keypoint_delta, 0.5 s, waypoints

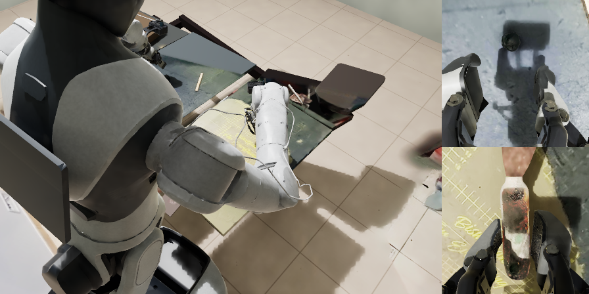R 144 933 856, -2 90 44, 100 0 5, 30. L -244 869 1118, 28 88 39, 81 0 -59, 49. Camera 982, 0 78 62, 100 -1 0

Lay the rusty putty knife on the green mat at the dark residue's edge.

R516519522532500504471500500 L500500500503499498496499503
